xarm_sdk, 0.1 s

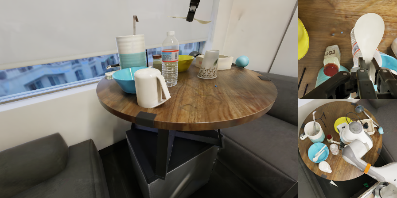R 512 101 234, 18 16 -97, -64 77 1, 12. Camera 205 489 191, 74 -48 -48, -57 -82 -7
arm.set_servo_cartesian([511.7, 100.7, 234.1, 179.3, 13.8, -140.6])
arm.set_gripper_position(117)

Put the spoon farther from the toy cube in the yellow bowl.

arm.set_servo_cartesian([600.8, 69.5, 207.1, 180.0, 20.1, -135.8])
arm.set_gripper_position(1)
